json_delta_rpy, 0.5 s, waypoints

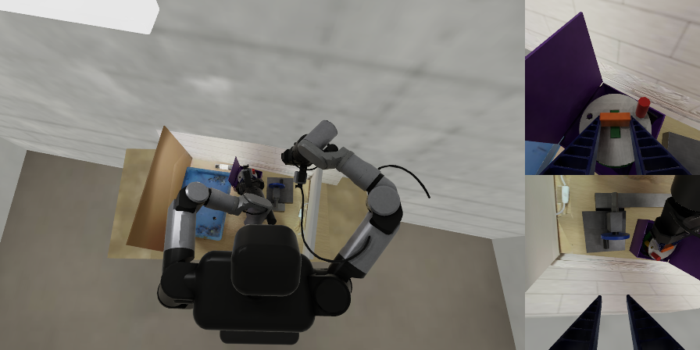R 447 -125 295, 0 17 -99, 1 99 17, 32. L 444 57 119, 75 21 -62, 27 -96 0, 36. Camera 66 -12 1362, 30 0 -95, 2 -100 1

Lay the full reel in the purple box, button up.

{"right": {"position": {"x": 0.1, "y": 0.0, "z": 0.0}, "rotation": {"roll": 0.1, "pitch": 0.0, "yaw": 0.0}, "grip": 0.31}, "left": {"position": {"x": -0.1, "y": 1.4, "z": -43.6}, "rotation": {"roll": 0.2, "pitch": 0.0, "yaw": 0.3}, "grip": 0.00}}
